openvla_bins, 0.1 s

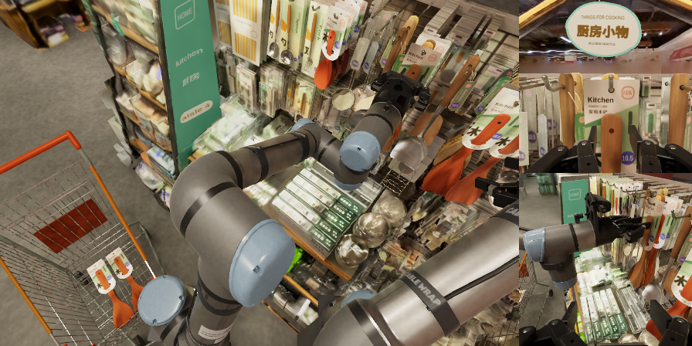R 442 -4 566, -44 -32 84, 86 -42 29, 88. L 388 -246 755, 59 -67 44, 80 50 -33, 43. Camera 1884, 1 -55 -84

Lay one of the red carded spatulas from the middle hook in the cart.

128 128 128 128 128 128 255 128 128 128 128 128 128 127
